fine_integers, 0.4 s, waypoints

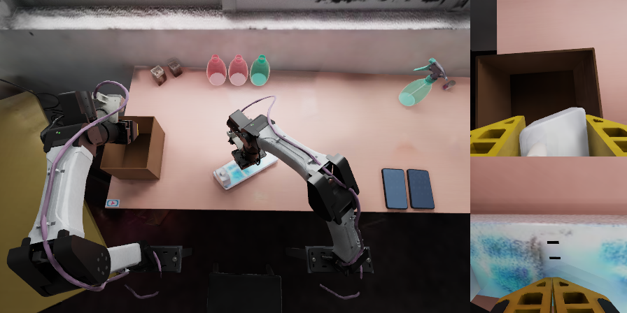R 316 -3 45, -11 14 -98, 50 -85 -18, 0. L 378 370 203, 55 -4 -84, -6 -100 1, 41. Camera 51 36 852, 34 -1 -94, 0 -100 1
31618,-287,4535,-28657,-7914,1088,0,37789,36964,20326,29792,-805,8917,4119

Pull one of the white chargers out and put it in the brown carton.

31121,-68,4860,-28599,-8052,966,0,38652,38495,13735,30117,219,9186,0
